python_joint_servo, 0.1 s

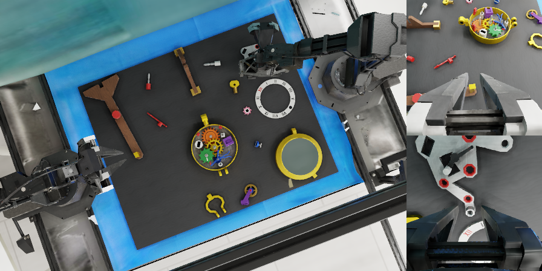R joints -26 1 49 0 39 79, 117 -234 25, 1 1 -100, -26 -97 -1, 28. L joints 1 -66 69 -3 32 3, 2 248 202, 0 -82 -58, -100 -1 1, 15. Camera -108 43 1361, 7 -2 -100, -35 -94 0
right.servo_j([-0.460, 0.019, 0.852, 0.003, 0.688, 1.377])
right.gripper.move(0.028)
left.servo_j([0.026, -1.151, 1.204, -0.045, 0.559, 0.044])
left.gripper.move(0.015)

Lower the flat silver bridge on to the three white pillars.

right.servo_j([-0.457, 0.020, 0.856, 0.003, 0.686, 1.376])
right.gripper.move(0.029)
left.gripper.move(0.016)
